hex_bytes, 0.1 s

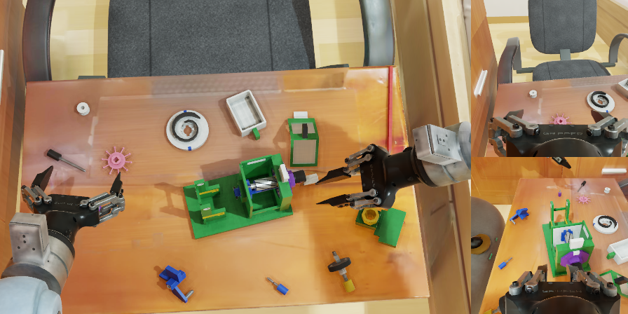R 133 981 261, -71 70 -5, -6 1 100, 30. L -227 968 294, 9 60 79, 99 -2 -10, 104. Camera 1099, 0 95 31, 100 0 0

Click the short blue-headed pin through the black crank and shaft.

7F479A7E47EA81B838B40800800800800800800000
